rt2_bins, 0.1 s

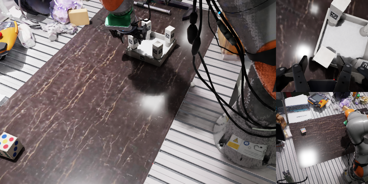R 521 -201 73, 5 -36 -93, -97 -24 4, 68. Camera 94 541 756, 31 -57 -76, -89 -45 -3

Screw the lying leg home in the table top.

0 127 127 128 142 136 162 57
